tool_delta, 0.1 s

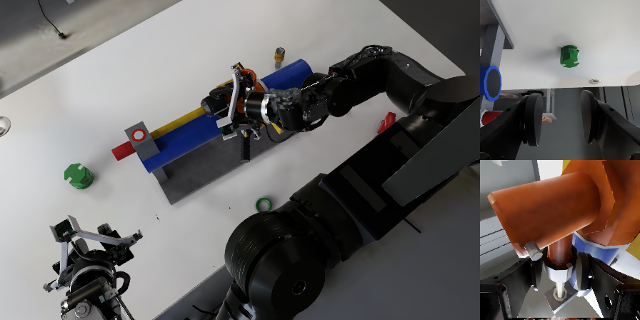R -47 630 385, -80 49 35, 29 82 -49, 43. L -266 630 100, -37 71 60, -85 0 -52, 38. Camera 852, 0 93 37, 100 0 0

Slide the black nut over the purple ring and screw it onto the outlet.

R498500500500499500513 L500500500500500500501
